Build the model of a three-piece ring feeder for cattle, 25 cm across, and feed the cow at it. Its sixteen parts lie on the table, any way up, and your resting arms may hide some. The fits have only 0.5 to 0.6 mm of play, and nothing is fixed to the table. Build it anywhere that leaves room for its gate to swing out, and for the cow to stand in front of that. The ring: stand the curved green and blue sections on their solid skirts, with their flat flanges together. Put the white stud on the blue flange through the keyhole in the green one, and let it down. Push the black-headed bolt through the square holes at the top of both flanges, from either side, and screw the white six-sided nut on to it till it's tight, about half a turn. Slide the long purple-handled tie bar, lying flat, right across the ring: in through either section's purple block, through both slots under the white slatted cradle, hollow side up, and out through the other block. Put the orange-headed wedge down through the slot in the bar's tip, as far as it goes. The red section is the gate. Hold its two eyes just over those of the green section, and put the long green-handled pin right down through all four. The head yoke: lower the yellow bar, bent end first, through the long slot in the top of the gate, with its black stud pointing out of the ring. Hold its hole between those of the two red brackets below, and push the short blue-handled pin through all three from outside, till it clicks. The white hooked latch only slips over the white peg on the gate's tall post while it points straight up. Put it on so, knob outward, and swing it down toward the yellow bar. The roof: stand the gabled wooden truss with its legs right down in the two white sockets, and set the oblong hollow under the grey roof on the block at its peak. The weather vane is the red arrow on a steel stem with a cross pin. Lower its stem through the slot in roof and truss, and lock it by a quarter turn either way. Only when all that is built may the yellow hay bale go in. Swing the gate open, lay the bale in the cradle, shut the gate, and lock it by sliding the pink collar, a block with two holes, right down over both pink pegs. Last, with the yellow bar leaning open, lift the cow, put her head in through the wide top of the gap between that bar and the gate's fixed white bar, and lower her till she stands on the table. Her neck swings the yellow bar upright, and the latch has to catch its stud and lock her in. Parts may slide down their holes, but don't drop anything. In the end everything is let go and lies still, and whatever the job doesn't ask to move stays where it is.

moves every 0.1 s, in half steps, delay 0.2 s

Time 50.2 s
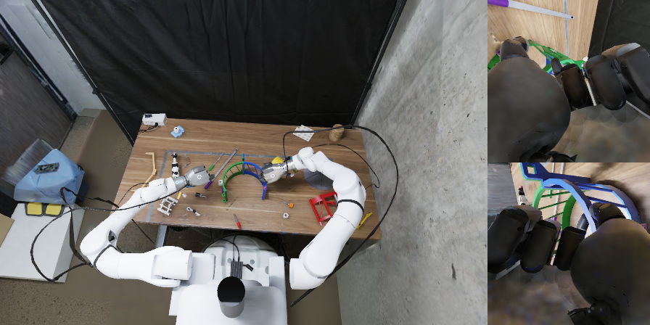C559 R527812419462562568590507543006e593710347 L451804407503584554579465550040e374735301

L466518494473474487500e501520480
L468518493475476489500e503528476
L472518491475476485500
L470520491473474485500
L468520493473474487500e505528480
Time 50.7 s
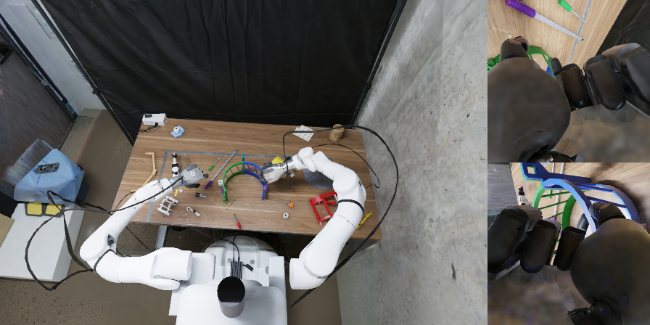C559 R527812419462562568590507543006e593710347 L444807405505594534562471573040e374738298

L466522494473476489500e509540478
L472520493475474485500
L470522495475474485500
L470530493473474485500
L470534495473474485500e513538485
